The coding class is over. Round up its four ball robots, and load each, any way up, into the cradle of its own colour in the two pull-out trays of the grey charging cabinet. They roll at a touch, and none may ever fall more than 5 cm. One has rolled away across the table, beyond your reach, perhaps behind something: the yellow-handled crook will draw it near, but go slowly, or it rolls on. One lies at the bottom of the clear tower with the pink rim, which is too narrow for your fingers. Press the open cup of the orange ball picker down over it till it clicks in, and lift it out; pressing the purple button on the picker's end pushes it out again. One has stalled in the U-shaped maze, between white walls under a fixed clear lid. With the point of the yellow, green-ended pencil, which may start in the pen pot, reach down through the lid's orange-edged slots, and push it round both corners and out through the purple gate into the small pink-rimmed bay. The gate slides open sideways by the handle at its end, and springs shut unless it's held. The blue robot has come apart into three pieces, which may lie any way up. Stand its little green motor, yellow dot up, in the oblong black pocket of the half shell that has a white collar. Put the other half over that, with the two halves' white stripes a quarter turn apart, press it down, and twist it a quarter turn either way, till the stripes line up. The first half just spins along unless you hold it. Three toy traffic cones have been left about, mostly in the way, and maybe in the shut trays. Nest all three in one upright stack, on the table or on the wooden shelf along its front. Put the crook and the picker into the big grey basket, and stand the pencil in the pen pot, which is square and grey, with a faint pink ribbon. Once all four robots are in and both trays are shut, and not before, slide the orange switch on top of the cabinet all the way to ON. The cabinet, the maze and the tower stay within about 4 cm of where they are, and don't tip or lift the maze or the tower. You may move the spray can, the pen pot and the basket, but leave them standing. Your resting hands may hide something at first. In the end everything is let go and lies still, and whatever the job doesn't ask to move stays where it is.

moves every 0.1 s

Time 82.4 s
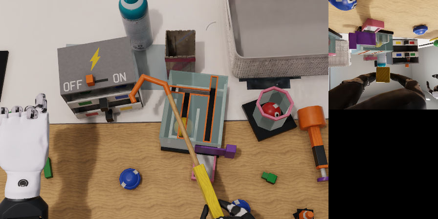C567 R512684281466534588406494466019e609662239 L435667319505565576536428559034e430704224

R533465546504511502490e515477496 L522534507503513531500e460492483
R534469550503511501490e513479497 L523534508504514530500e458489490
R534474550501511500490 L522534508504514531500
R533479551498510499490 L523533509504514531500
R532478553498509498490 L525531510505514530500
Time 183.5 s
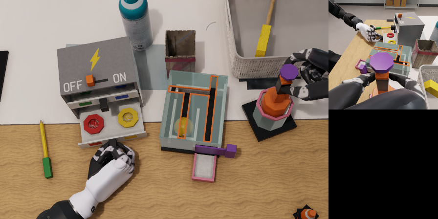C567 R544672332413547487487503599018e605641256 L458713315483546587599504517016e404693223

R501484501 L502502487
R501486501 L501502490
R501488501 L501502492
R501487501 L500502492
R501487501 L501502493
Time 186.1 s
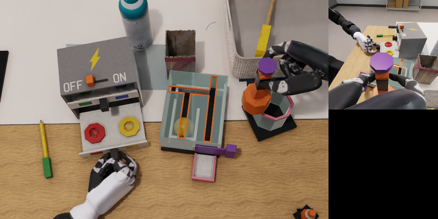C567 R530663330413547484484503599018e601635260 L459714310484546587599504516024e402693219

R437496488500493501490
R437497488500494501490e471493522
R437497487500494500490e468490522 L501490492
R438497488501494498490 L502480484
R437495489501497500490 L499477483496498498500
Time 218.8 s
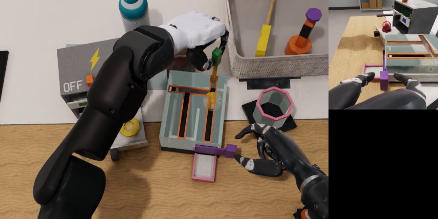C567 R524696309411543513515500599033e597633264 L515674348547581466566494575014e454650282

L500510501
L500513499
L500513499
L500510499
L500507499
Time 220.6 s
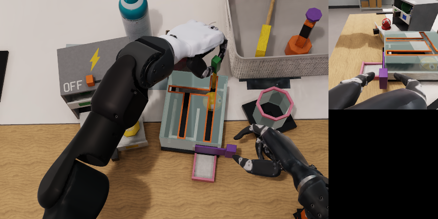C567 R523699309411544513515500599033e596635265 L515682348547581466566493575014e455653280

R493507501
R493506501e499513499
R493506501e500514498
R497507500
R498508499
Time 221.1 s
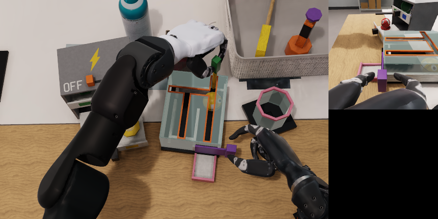C567 R521701310411543514515500599033e595639264 L515682348547581465566493575014e455653280

R497505500
R497503500500500500476
R498502500500500500476
R499501500500500499493
hold
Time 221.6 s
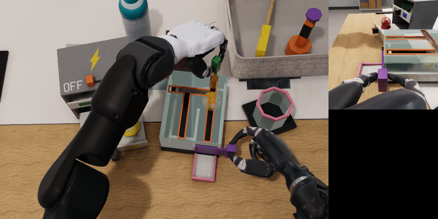C567 R521702310411543514515500599015e595640264 L515682348547581465566493575014e455653280

hold
R498501500
R498501500
R498501499
R498501499
R498501499
R498501500
hold
R499501499
R498501499
R498501500
R505502498 L499500496
R511503495 L498499492
R517502497 L497499488
R523503498 L497500486
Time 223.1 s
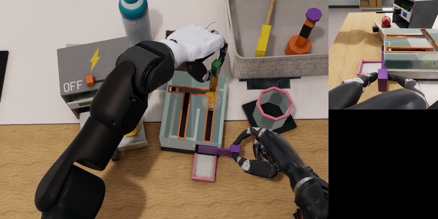C567 R524702309411544514515499599015e597640263 L515681345547581466566493575014e453656279

R523503497 L497501484
R522503496e517501486 L497501483
R522503496e517501485 L497501483
R523504496 L497501483
R516503498 L497502482
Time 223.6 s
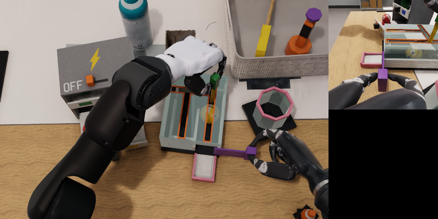C567 R531702308411543514514499599015e603639258 L514681338548581466566493575014e448663276

R510503498 L497502482
R505503498 L497502482
R505503498 L497501483
R504503498 L497501483
R504503498 L497501482e500516490
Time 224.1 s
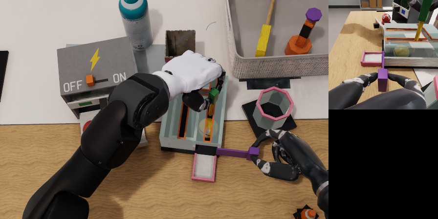C567 R532702308411543514515498599015e604639258 L513681330547581466566493575014e444669273

R503503499 L497502482e502517489
R503503499 L497501483
R502502499 L498501483
R501502499 L497500483
L497500484
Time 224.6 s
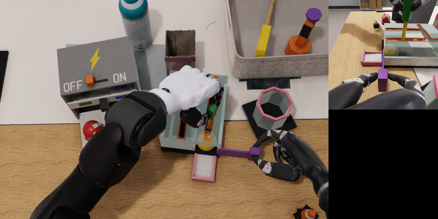C567 R533702308411543514515499599015e604639257 L512681322548581466566493575014e443675269

L498501486e503512491
L498501488e505511491
L499501493
L499500494
L499500493
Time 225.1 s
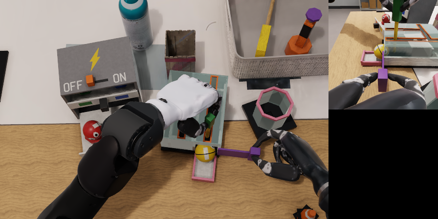C567 R533702308411543514515499599015e604639257 L511682318547581466566493575014e444678266

L499500492
L498500492
L498500494e505506495
L499500497e505505496
hold
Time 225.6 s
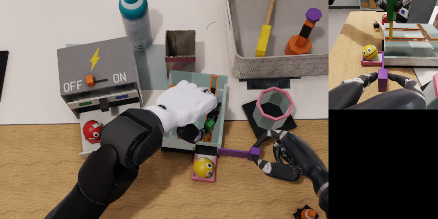C567 R533702308411543514515499599015e604639258 L510682315548581465566493575014e444680265

hold
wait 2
R492499501 L500491502
R484498502 L500481504
R481498503 L501474504
R480497503 L500472503
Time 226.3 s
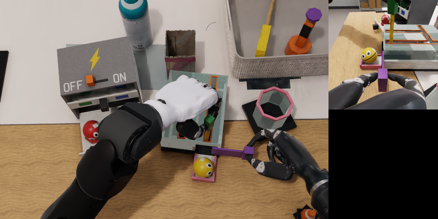C567 R529702308411543514516499599015e602640259 L510676315547581465566494575014e445677267

R487498502 L501481501
R488497503 L501484501
R487497503 L500485500
R486497503e495507502 L500483501
R490497502e498507500 L500488501
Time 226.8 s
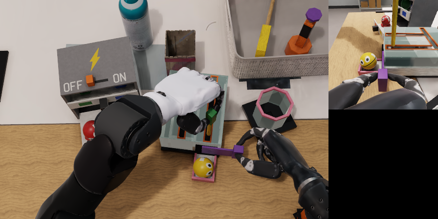C567 R524702309411544514515500599015e599641261 L511669315547581465566493574014e446673270

R492497501 L500490500
R492497502 L500491499
R491497502 L500490500
R491497502 L500490500
R491496502 L500490500
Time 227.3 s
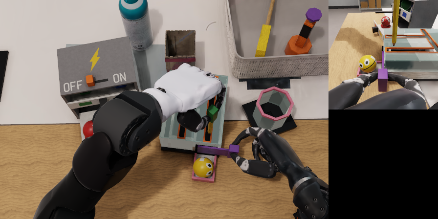C567 R522702310411544514516499599015e598643262 L511666315547581465567493574014e447671272

R491496502 L500491500
R493497502501499501520 L499495501
R495497502501499501520 L499498501
R496496502501500501510
R495491504
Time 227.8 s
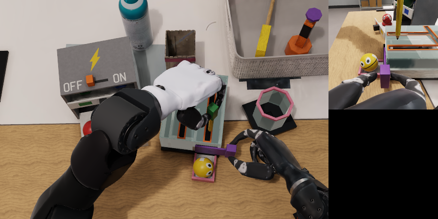C567 R521704309411544513515501599023e597643262 L511664315547581465566493574014e446669273

R495490504503500502500
R496492503
R497494503
R498496502
R499498501
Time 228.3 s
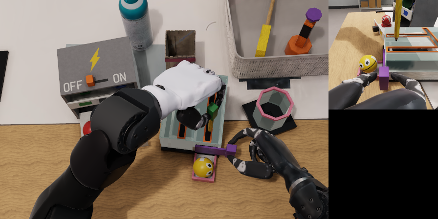C567 R521703309411544514515500599023e597643262 L511664315548581465566493574014e446669273

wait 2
R508487498501499499500 L499497512502498501500
R517476496502497498500 L498494524503496502500
R517477499508493494500 L498492531504495502500
R514484502513491491500 L498492533504494503500
R508491499514488489500 L498492531504494503500
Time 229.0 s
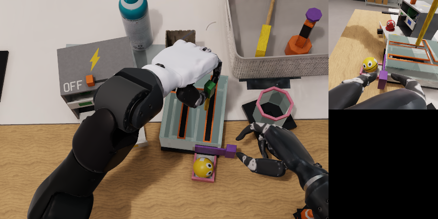C567 R524695308413548510503486599024e601636260 L510662327548583472561492579014e447664276

R505492497515486488500 L499490530504494503500
R506491498517485486500 L499490530503494504500
R506490498519484485500 L500490530503494504500
R505489497521482483530 L500490530504494504500
R503489496522482482530 L499490530504494504500e518483506
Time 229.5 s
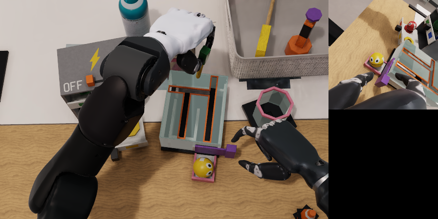C567 R524690304426567503466459585043e601629261 L508658342545587482551491585014e451655280

R501489496523482482516 L498493529503493504500e520484505
R498489495523482482500 L500494528502492503500
R497490494524483481500 L498496528502492504500
R496491494524484480500 L496496529502492504500
R495493494524485480500 L496498524502493504500
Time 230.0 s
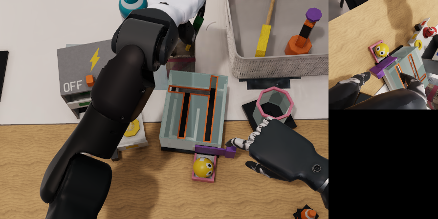C567 R524686301449585517429448548050e599621263 L506656356542590491539491592014e458647282

R493494494524486480500e517516488 L497500518502494504500e517489501
R491498493525488479500e533546475 L499501512501496503500e516494499
R498502496524495483500 L502502508500498500500
R500515491522498483500 L502501506
R490518486523496481500e497543497 L500500505501499501500
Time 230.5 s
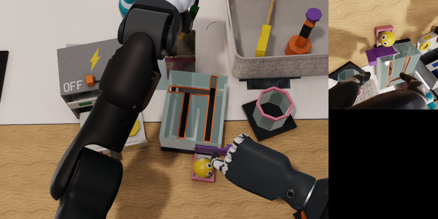C567 R519685300478582553406469509050e603635258 L504657362540592496533490594014e463643282

R484524485522499482500 L501500502
R479530484522500482500 L502500500
R476536487523503484500 L503500500
R475542489523505485500e462573495 L502501500e509502498
R478542490516505489500e470571483 L502500500e510502498
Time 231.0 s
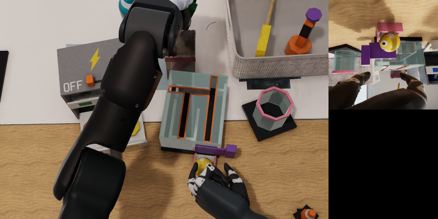C567 R510696298503551586400496505050e591657261 L504656363538592498532489594014e464643282

R486540491510507493500 L505502498
R492528494507506496500 L502502499
R494521496504504497500
R496512497e496519486
R499507498e501513489
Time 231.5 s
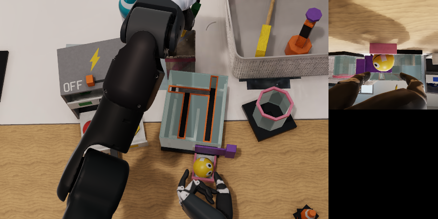C567 R507705297511541591401501512050e584673255 L505656363539592497533489594014e465643282

R503505498
R502504499
R501502500
R501502500
R501502500
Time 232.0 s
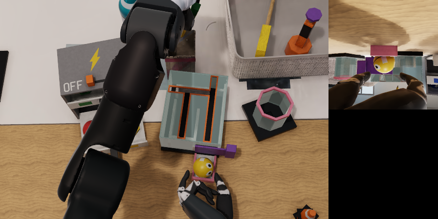C567 R507706297512541590401501513051e585674253 L505656363539592497533489594014e465643282

hold
hold
hold
L499514501
L497528502500500501500
L496538502
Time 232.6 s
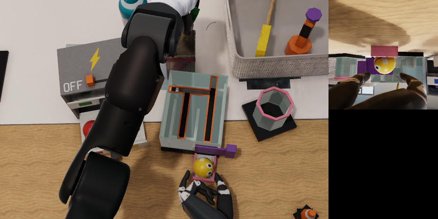C567 R507706297512541590401501513051e585675253 L504662363539592497533489594014e465646281

Re503507491 L496540502
R500505504e503509489 L497537501499500501500
R501509507 L497533501
R501509508 L498525501
R500507509 L498520501
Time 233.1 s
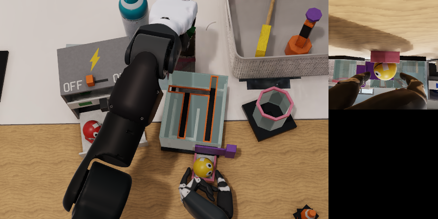C567 R508709299513541591401502513051e585677251 L503677364538592496533491594014e465652279

R499506509e500509490 L499516501
R500505508e501511488 L499513500
R501506505 L500511500
R501506503 L500508501
R499502503 L500507501
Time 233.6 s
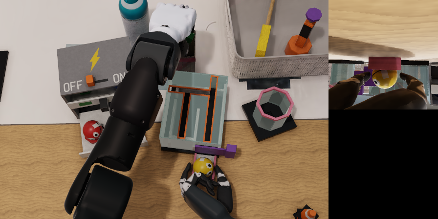C567 R508711302513541590401502513051e585680248 L502683364538593496533491594014e465654278

R499501502 L500506501
R499500502e500508491 L500507500
R499500502e501509489 L500506500
R500501500499501501478 L501504500500500501525
R499502499499500501478 L501501501500500501525
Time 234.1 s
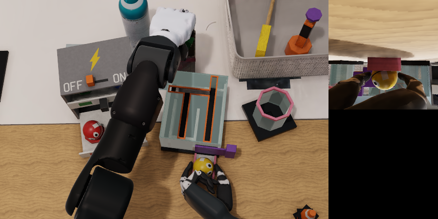C567 R508711303513541590401501513044e585682246 L502686364537593495533492594022e465655278

R499500500500500501489 L501499501501500500514
R499499500500500500495 L501497502
R499500500500500500495 L500498502
R499500500500499500495 L500497501
R500499500500500500505 L500498501
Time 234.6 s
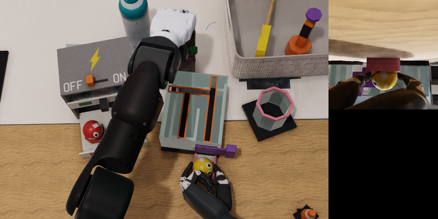C567 R508712303512541590401501513043e585682245 L502686364537593495533491594028e465655278

hold
hold
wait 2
R501492500 L496483501
R502483501 L493467501
R495481499 L483463498502499495500
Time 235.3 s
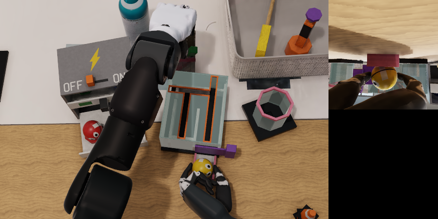C567 R507709302512542590401501513043e585682246 L502679363538593495534491594028e464655278

R489483498 L472469495502499490500
R488487499 L471484493501498490500
R481492499499499501500 L465494492500497491475
R476496500498499500500 L465494489500497489475
R471496500499498500500 L462491488500497489490
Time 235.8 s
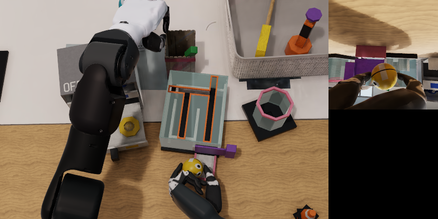C567 R501707301512544589401503512043e580682249 L489669360553584498529483594004e452662277

R478495501 L470496492500497493506
R477496501499499500500 L470496492500496494500e489515492
R472497501498499499500 L468494489500496492500e488515491
R464494500 L464492488501495491500
R473493500500499500500 L473497492501497494500
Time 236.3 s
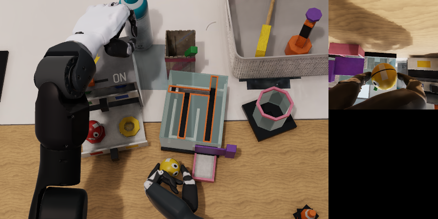C567 R489706301512546588401505510043e570683253 L474665356564577503521479595004e445668273

R474493502499498500500 L471498492501496495500
R472493506498498499500 L467497489500494494500
R467491508498498499500 L462496487501493493500
R474491505 L471498491501495495500
R476491508500498500500e479486516 L472503490500494496500
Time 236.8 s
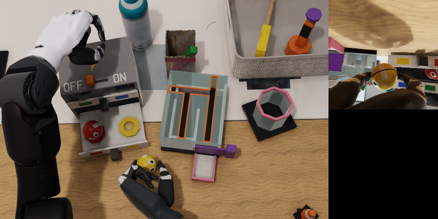C567 R478705303511549586401508508043e559681257 L460663352570571510511475596004e438673270

R475493512498498499500e477482519 L468504487500492496500
R472487517499498499500 L463505485501491495500
R478487512 L472505490500493496500
R484489516 L475512489500491497500e501515487
R488495521500498500500e488483513 L474518486501489498500e506521483
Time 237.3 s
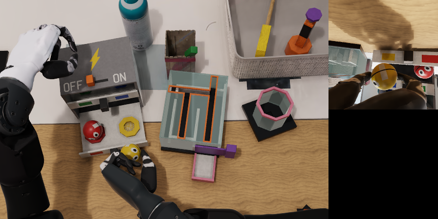C567 R470704310510552585401510506043e551676263 L446665348571567522496473596004e434679264

R489494527e487480514 L471521484501487497500
R492491534 L476530484500487497500
R494493534 L481532485500487498500
R498495527 L490528488499491499500e523519484
R498498523 L496516493499496499500e523509494
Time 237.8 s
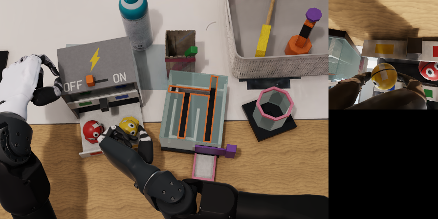C567 R468704323510551585401511505043e547670267 L436677342567566535477473594004e439689255

R497502520 L502505497
R498502517 L502500499
R498504509
R497505503 Le510499503
R497506499 Le511499503
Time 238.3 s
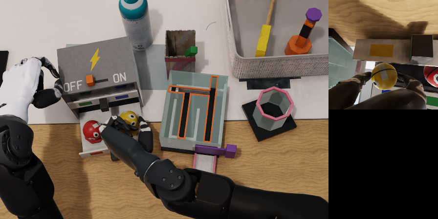C567 R468706329510551585401510505043e545670268 L436678342567565536477473593004e443689255

R498505499500500500500 L503499500
R498506499
R498507499
R498507499
R498506499
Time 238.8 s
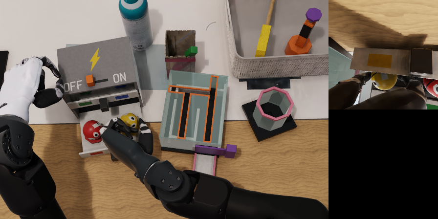C567 R468709329510551585401511505043e544671267 L437677342567565536477473593004e444689256

R498502500
Le506499502
Le505499502
hold
hold
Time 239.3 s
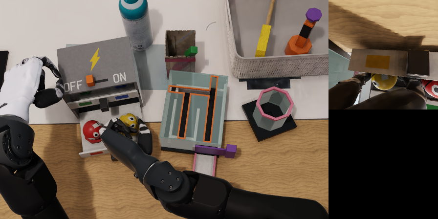C567 R467709329510551585401511505043e543671266 L437677342567565536477473593004e446689256

hold
hold
R500501500500499500519
R500500500500500500519
R501500500500500500509
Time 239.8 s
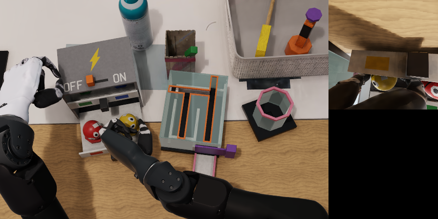C567 R467710328509551585401510504050e543671266 L437677342567565536477473593004e446689256

hold
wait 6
R500487492
R500474484
R496475473501498504500
R494482468503496507500
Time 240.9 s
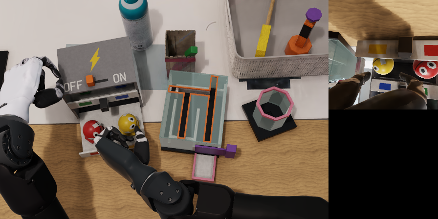C567 R465702321506550586400507503050e546671267 L437677342567565536477473593004e446689256

R495491471502496507500
R494504470501496506460
R492509470502496505460
R490513469501496504476
R494509480499498503500
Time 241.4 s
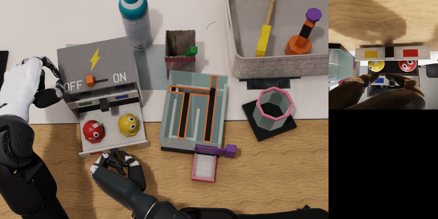C567 R462703308497547588400499497008e549677262 L437677342567565536477473593004e446689256

R494512487499498502500
R496514491
R497517492500498500500
R497515492
R498509495
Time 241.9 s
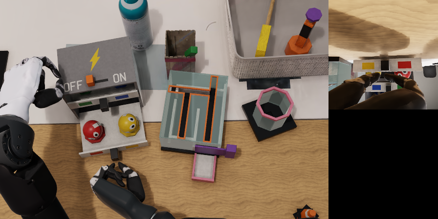C567 R461709305494547588400497495006e548680259 L437677342567565536477473593004e446689256

R498507498e498509491
R497507500e498510491
R499510500
R500511500
R499509501
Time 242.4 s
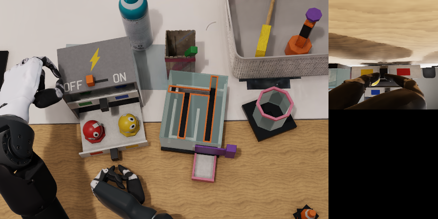C567 R460712304494547588400497495006e547683256 L437677342567565536477473593004e446689256

R499506501
R499503500
hold
hold
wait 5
R498498507501500501500
